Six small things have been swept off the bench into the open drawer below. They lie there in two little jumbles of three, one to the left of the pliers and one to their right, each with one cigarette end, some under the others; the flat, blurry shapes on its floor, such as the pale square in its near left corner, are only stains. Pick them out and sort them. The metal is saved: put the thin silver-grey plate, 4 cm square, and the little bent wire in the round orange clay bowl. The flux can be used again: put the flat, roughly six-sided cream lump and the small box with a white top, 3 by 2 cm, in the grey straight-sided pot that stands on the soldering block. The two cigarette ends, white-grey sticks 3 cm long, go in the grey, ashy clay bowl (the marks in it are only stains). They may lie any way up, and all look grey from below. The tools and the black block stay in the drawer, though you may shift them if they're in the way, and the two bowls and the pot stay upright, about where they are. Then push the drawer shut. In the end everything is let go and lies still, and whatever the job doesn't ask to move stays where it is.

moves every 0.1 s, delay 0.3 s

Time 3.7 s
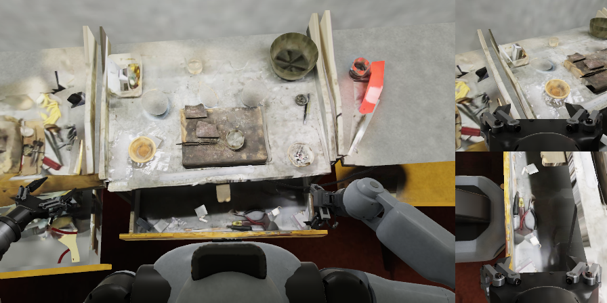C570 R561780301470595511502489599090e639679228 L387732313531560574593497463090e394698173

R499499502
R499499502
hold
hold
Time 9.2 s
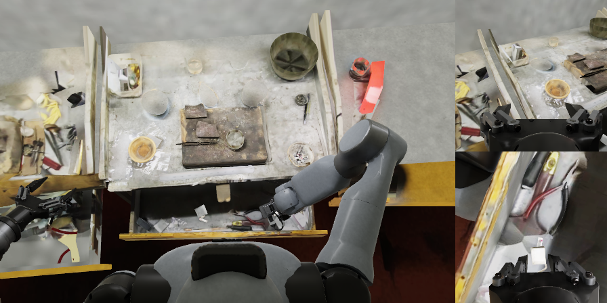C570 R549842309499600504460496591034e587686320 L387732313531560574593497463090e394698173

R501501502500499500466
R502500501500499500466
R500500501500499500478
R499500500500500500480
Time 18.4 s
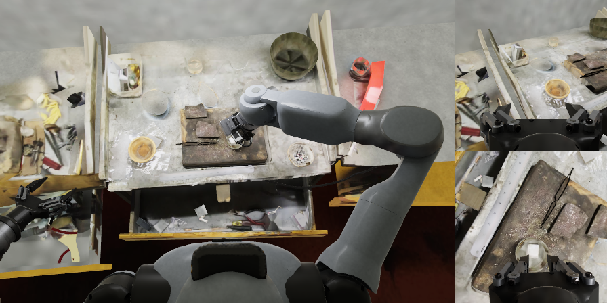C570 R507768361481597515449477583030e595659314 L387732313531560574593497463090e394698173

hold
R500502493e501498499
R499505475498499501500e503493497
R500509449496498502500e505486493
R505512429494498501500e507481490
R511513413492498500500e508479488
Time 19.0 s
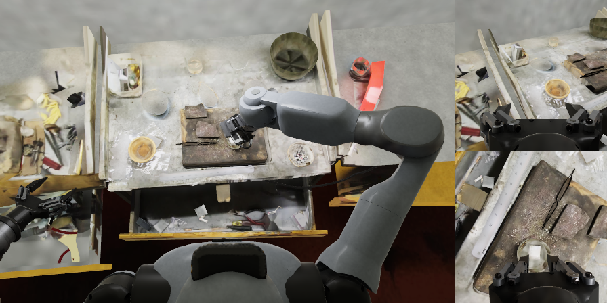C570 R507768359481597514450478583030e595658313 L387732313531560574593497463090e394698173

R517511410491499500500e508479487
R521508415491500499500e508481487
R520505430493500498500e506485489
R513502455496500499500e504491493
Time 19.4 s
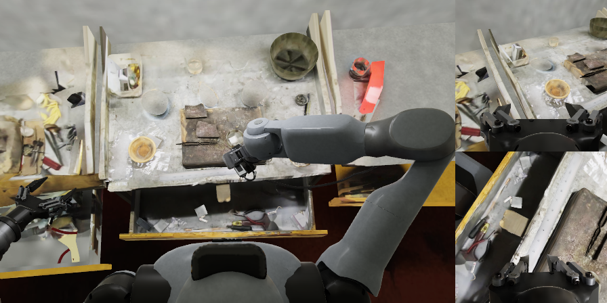C570 R508773330478597506449483585030e597651309 L387732313531560574593497463090e394698173

R506500481e503496496
R502500496
hold
hold
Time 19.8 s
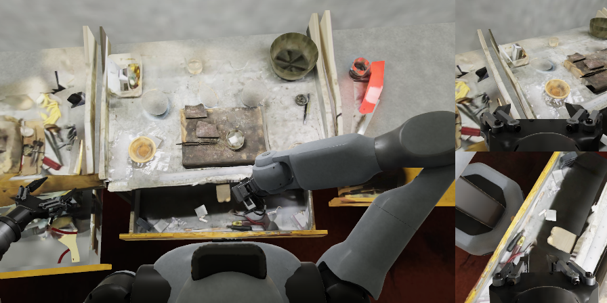C570 R513775306479598498450491586030e599646306 L387732313531560574593497463090e394698173

hold
R501505500499501499500e497501502
R504519501498504498500e490506509
R510538502497509496500e479512518
R519555502496512493500e470519525
R529568503497513490500e462526528
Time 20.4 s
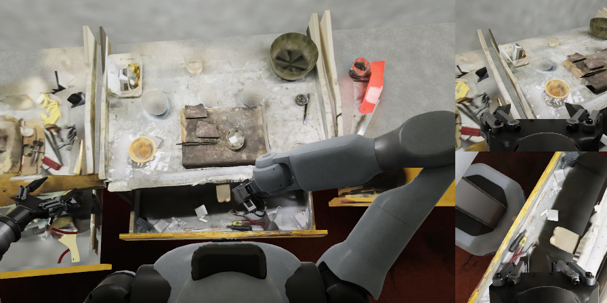C570 R513776306479598497451492587030e598646307 L387732313531560574593497463090e394698173

R539575504500514487500e457533529
R549575505503512485500e454537526
R554570507505509484500e454539521
R554560510507506485500e457538516
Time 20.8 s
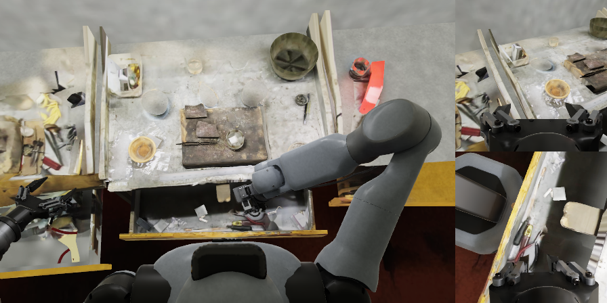C570 R522799307489599497467499594030e586654316 L387732313531560574593497463090e394698173

R548547512509504486500e462534511
R538533511508502489500e471528506
R522519507504500494500e483517503
R509508503e493507501
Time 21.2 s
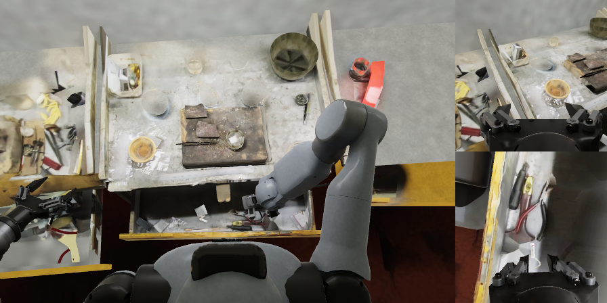C570 R543825310511599505479497598030e569668325 L387732313531560574593497463090e394698173

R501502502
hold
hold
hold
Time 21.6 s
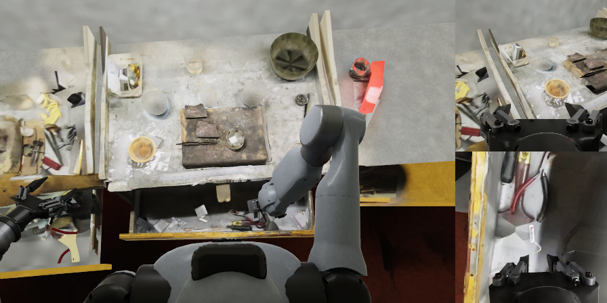C570 R551832312519598510479494598030e562675327 L387732313531560574593497463090e394698173

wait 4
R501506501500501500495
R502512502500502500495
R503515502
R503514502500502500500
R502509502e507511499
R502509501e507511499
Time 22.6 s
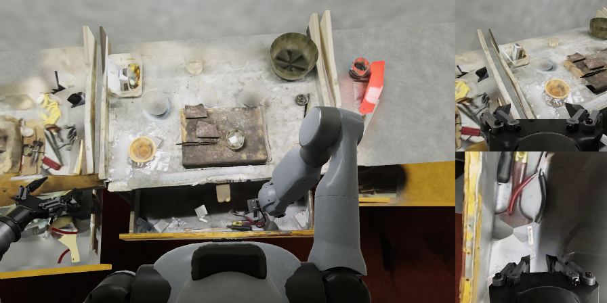C570 R551835313519598510481493598026e562677327 L387732313531560574593497463090e394698173

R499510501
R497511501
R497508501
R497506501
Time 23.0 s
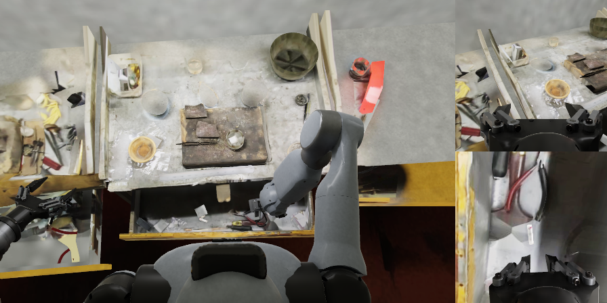C570 R553839313520598510482494598026e564682326 L387732313531560574593497463090e394698173

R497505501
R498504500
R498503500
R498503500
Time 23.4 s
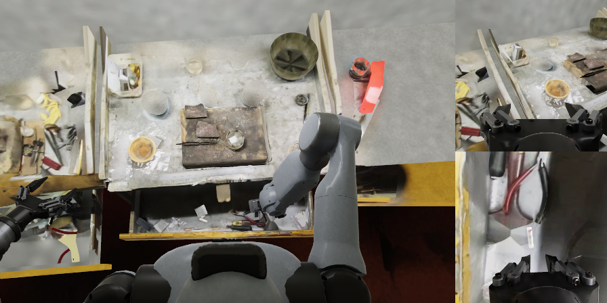C570 R553843313520598510482493598026e563685326 L387732313531560574593497463090e394698173

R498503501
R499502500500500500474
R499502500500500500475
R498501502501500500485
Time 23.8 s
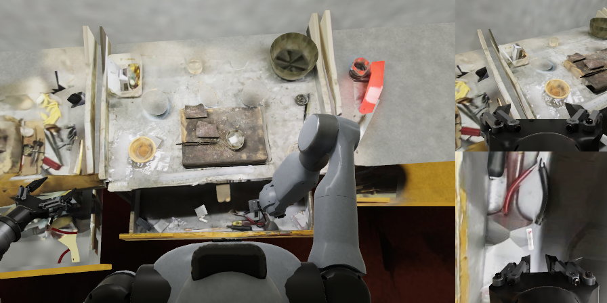C570 R553844313519598510482494598025e563686326 L387732313531560574593497463090e394698173

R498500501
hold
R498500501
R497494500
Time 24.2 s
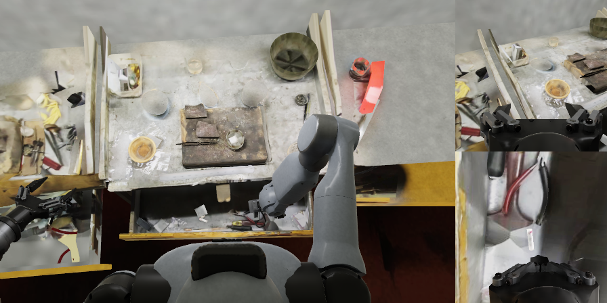C570 R553844313520598510482494598000e563686326 L387732313531560574593497463090e394698173

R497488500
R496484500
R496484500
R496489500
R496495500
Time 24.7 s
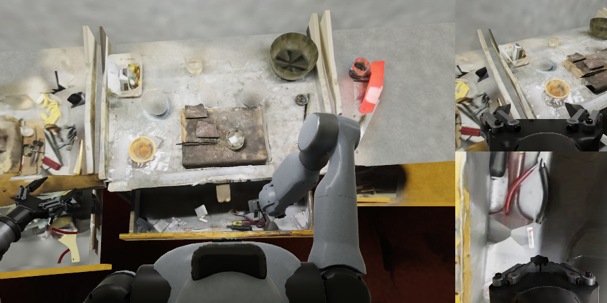C570 R553842313520597510482494598000e563684326 L387732313531560574593497463090e394698173

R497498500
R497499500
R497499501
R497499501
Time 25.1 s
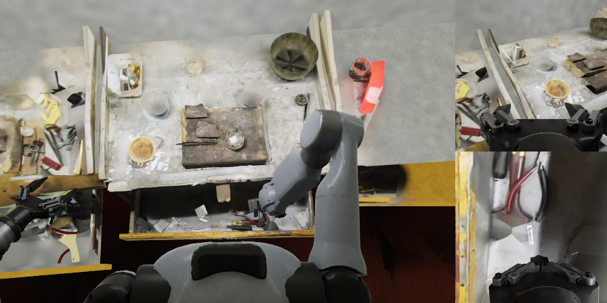C570 R553838313520597510482494598000e564681326 L387732313531560574593497463090e394698173

R498499501
R498499501
R498499501
R498499500
R498499500
R497499500
R497499501
R498500501
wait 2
R503498498498500502514
R508496495497501504508
R515495493497501503506
R516495491496500503510
R514495492496500503510
R515496494497501503507e522493496
